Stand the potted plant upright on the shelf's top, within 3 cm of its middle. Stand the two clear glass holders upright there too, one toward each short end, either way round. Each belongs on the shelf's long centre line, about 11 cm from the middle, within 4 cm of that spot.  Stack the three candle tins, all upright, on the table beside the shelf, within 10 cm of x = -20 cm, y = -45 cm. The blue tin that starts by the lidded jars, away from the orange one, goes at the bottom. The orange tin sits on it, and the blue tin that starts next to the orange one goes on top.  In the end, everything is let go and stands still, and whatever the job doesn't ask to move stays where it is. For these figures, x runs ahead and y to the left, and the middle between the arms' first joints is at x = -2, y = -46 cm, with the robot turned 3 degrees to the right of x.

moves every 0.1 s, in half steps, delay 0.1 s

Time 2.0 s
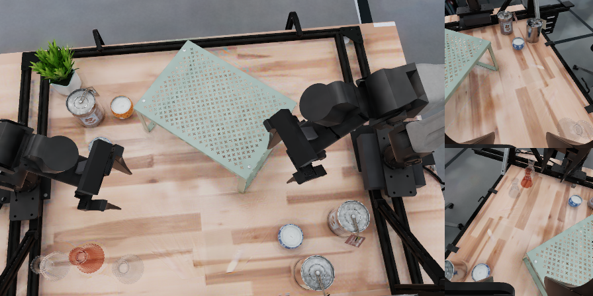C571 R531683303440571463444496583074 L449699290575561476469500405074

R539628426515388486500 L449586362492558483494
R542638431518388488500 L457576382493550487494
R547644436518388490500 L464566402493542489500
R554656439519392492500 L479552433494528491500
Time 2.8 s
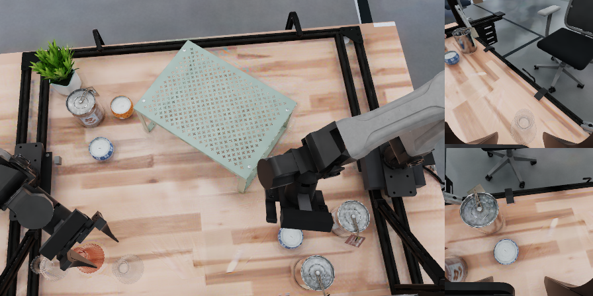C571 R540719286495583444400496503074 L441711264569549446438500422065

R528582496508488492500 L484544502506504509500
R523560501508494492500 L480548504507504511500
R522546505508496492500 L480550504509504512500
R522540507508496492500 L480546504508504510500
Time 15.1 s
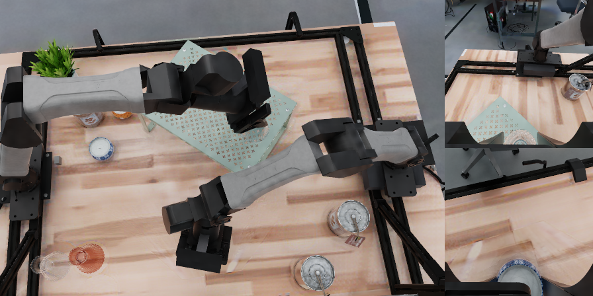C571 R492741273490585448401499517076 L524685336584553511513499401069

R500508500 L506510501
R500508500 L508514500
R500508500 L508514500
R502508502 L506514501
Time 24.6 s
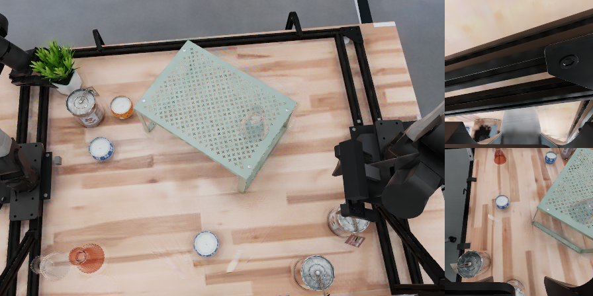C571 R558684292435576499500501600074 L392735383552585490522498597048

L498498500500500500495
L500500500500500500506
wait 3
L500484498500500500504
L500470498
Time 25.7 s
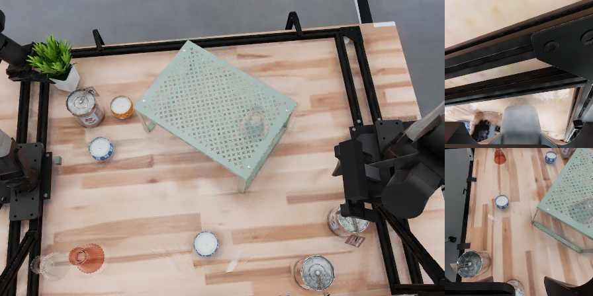C571 R558684292435576499500501600074 L392727385551585490522498597048

L560338466
L590346453493504497500
L618368439489508496500
L629384436488508494500
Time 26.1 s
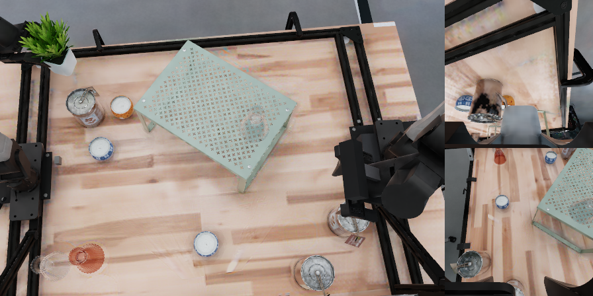C571 R558684292435576499500501600074 L402705382549587491527495596048

L638400438490510494500
L641410442492510494500
L644420445494510493500
L644428445494510493500
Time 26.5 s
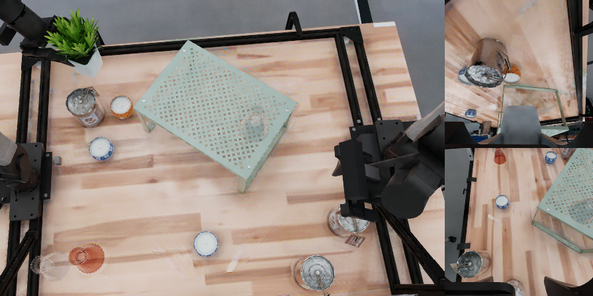C571 R558684292435576499500501600074 L425694374547586482539498592048

L644436447497510495500
L644442449497512495500
L647456451495512495500
L648474455491512496500
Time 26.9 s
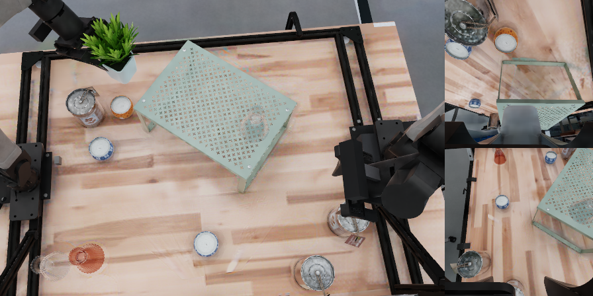C571 R558684292435576499500501600074 L448685365546586478550495586048

L648488457489510498500
L651492458491510498500
L651494460495508495500
L649498459495506495500
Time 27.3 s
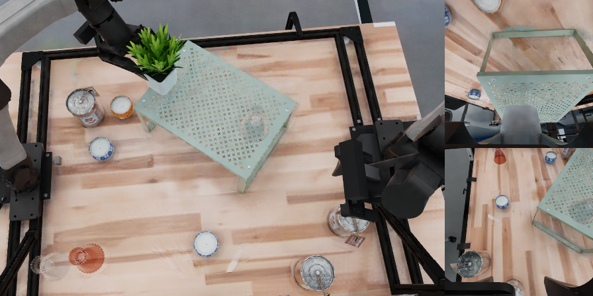C571 R558684292435576499500501600074 L472685358542586471559499581048

L631508464495502497500
L619514471
L592520481497496497500
L574524490499494496500
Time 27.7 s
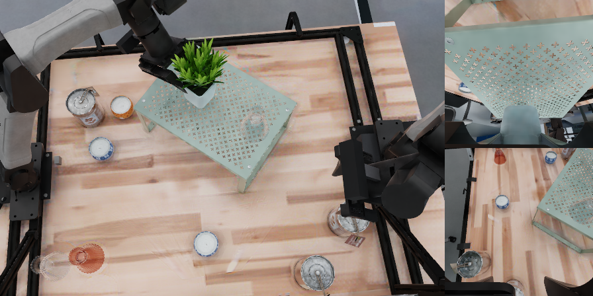C571 R558684292435576499500501600074 L491689351540585467562501578048

L551524499503494495500
L536526504505494493500
L526522506505496493500
L517528504503498495500
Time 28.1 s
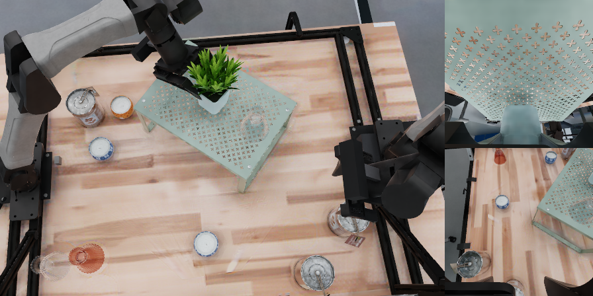C571 R558684292435576499500501600074 L495693351541585467561501580048

L513516501
L512510499503498495500
L510508500
L508508498
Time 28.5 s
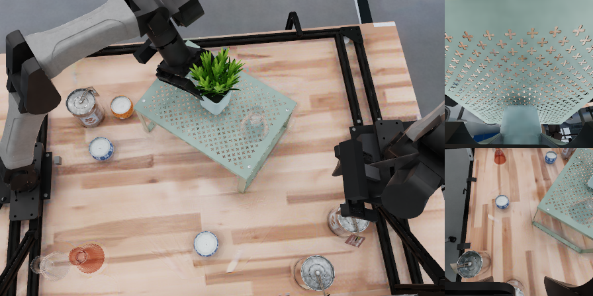C571 R558684292435576499500501600074 L496695351542585467560501580048

L508502498
L508500498
L507496496
L505494497
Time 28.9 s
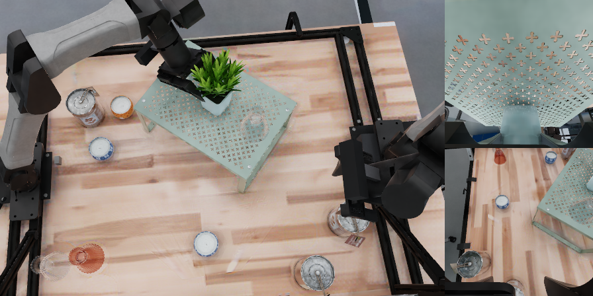C571 R558684292435576499500501600074 L497696352542585468560501580048

L502490498
L500490498
L498490498
L496490499
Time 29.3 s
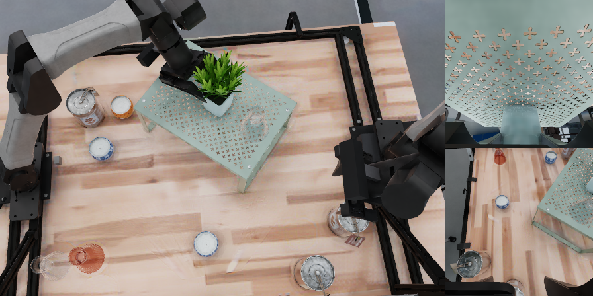C571 R558684292435576499500501600074 L498696351543585468560500580048

L496492499
L496492499
L498492498
L500492500
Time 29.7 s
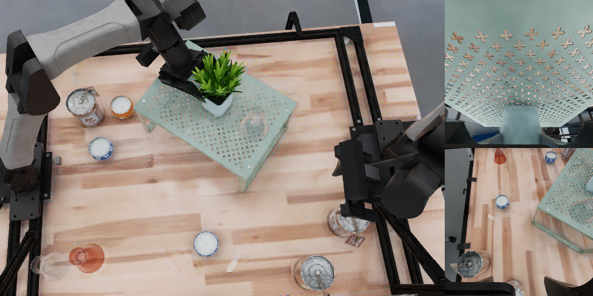C571 R558684292435576499500501600074 L497696351543585468560500580048

L500494500
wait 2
L500502500
L500508500
L500508500500502500526
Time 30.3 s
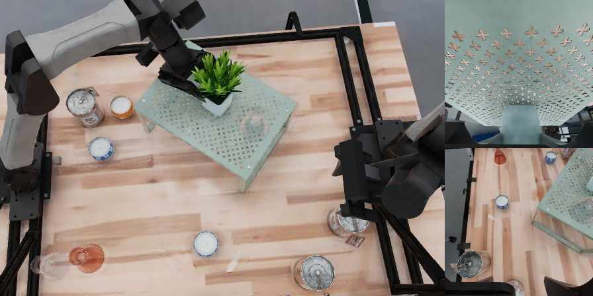C571 R558684292435576499500501600074 L497696351543585469560499580048

L500508500500502500526
L500506500500500500517
L500508500
L500510500
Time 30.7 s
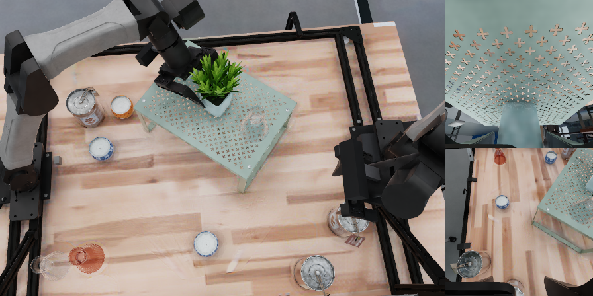C571 R558684292435576499500501600074 L497695351544584469560498580074

L500514500
L498516498
L489496507
L480476513
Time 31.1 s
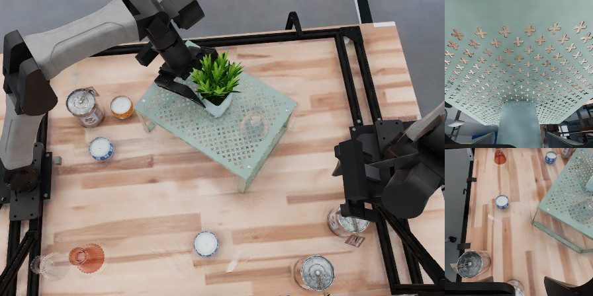C571 R558684292435576499500501600074 L497695351544585469560498580074

L468448523
L459424530
L436446533506506501500
L413490525510510506500
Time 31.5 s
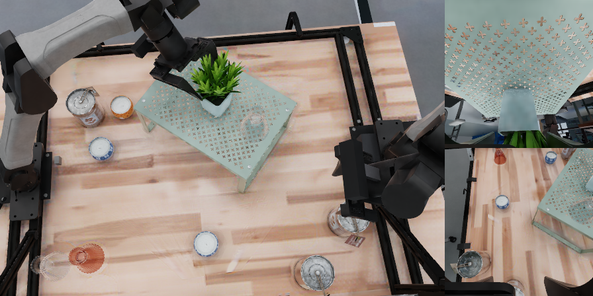C571 R558684292435576499500501600074 L495684355548584472560492580074

L375536520523530513500
L353546521542548513500
L349540530556566510500
L350534536562578511500
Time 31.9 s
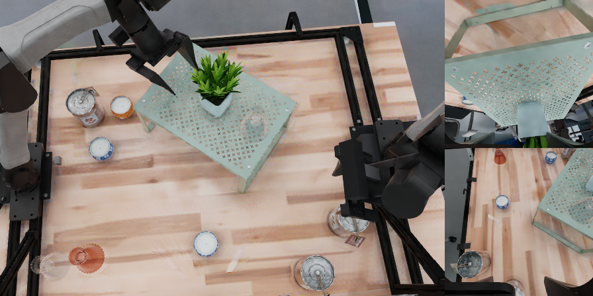C571 R558684292435576499500501600074 L476690357539589476572487568074

L361536537560588513500
L361542531556594520500
L361552529549600528500
L359554527544602531500
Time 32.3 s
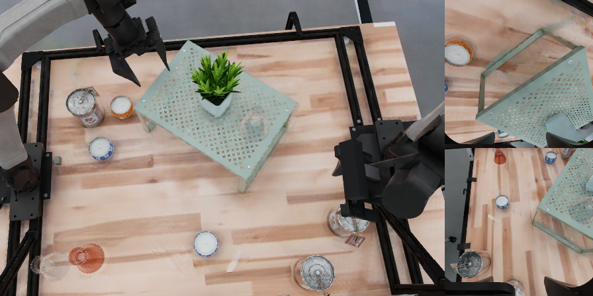C571 R558684292435576499500501600074 L459694362529595488593475527074

L362566527538602532500
L366576526532604534500
L388596523528604533500
L412614530526602527500
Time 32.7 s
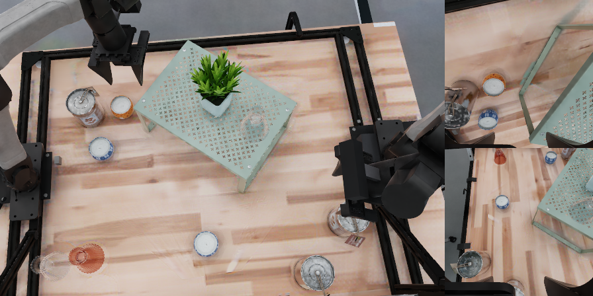C571 R558684292435576499500501600074 L440706363510599490596488476074

L445612531519578520500
L472602529513552513500
L496576530510532508500
L503570524504518507500
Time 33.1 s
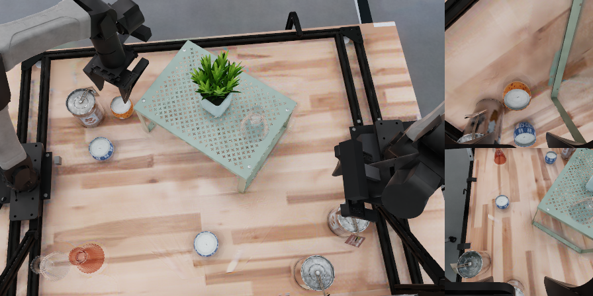C571 R558684292435576499500501600074 L433720364501600494586496448074

L500554518500510508500
L496542511500508508500
L494530508500506508500
L491524506498504509500
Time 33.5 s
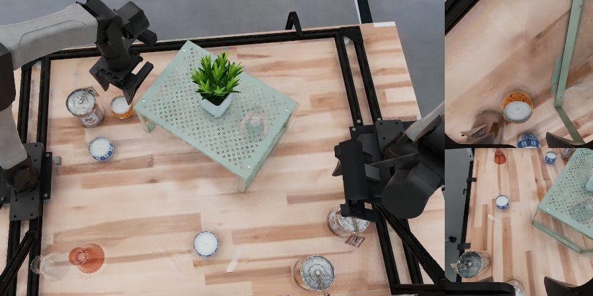C571 R558684292435576499500501600074 L434724365502600495584496446074

L491522504498504509500
L491522504498504509500
L493520504498504509500
L494516501497502507500
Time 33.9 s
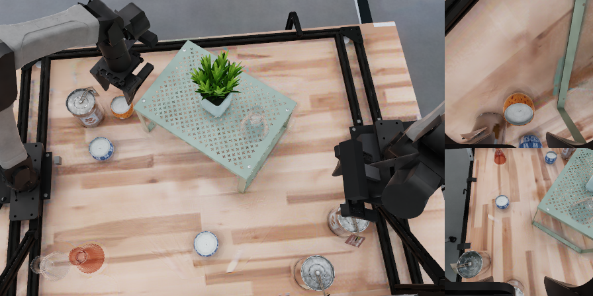C571 R558684292435576499500501600074 L433726366499600494583498445074

L498506500
hold
hold
hold
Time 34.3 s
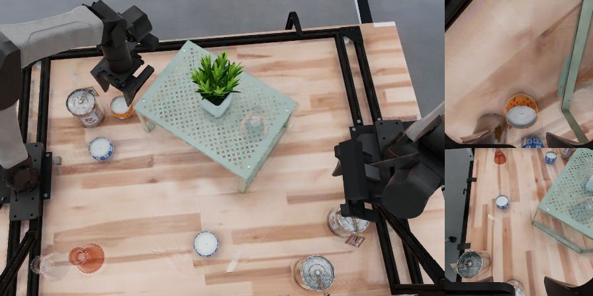C571 R558684292435576499500501600074 L433727366497600494583499444074

hold
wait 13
L502516502502500498500
L504532501
L501552496
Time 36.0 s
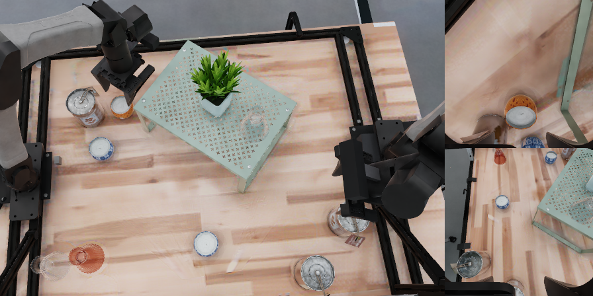C571 R558684292435576499500501600074 L433727366498600495583499444074

L500572492
L495576487
L496570491
L499556496
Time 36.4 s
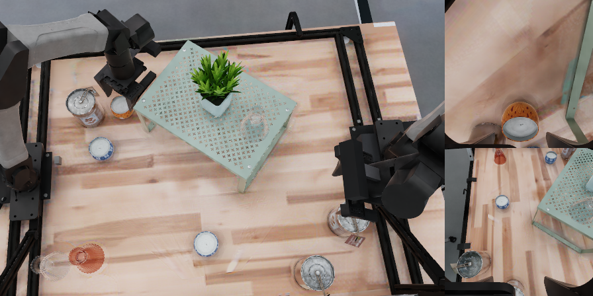C571 R558684292435576499500501600074 L433735365497600494583499444074

L500546498
L497540497
L494536493500498500500
L494530493
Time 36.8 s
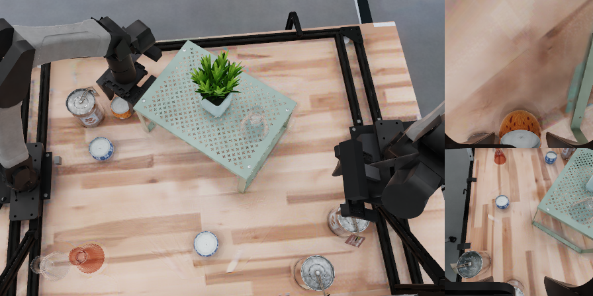C571 R558684292435576499500501600074 L433739365498600495582499443074

L494526491
L494522491
L492520492
L492520490497498503495
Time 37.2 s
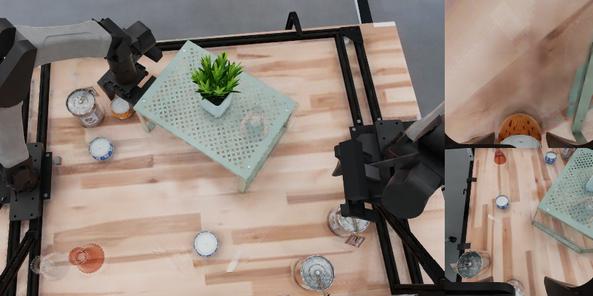C571 R558684292435576499500501600074 L433739365499600495582498443074

L492520490497498503495
L492518492497498503492
L497510495498498500492
L500504500500498500492
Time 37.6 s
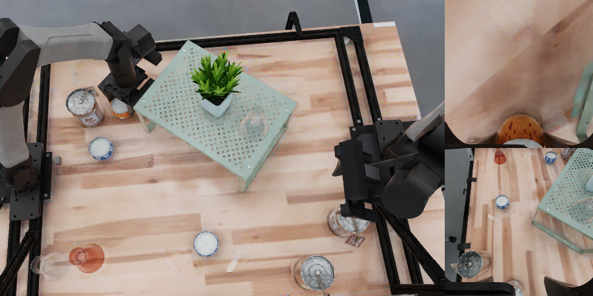C571 R558684292435576499500501600074 L432742364497600494583499444061

L502502502502498500492
L500502502502498500495
L502502502502500498495
L502502500502500498506
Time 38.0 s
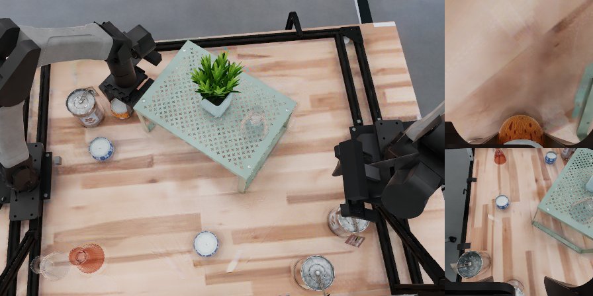C571 R558684292435576499500501600074 L432742364497600494583499444060

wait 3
L500486502502500500504
L500472500
L500440500
L500408500
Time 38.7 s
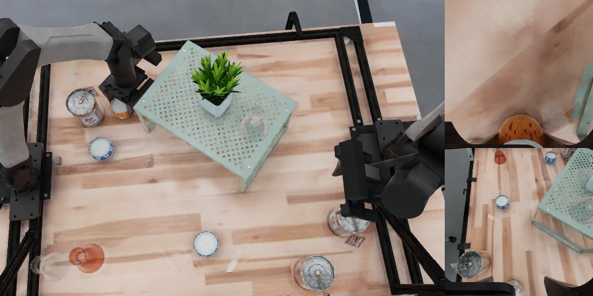C571 R558684292435576499500501600074 L432742364497600494583499444060

L502362498
L503322497505504495500
L497304478505526495500
L486304454502548498500
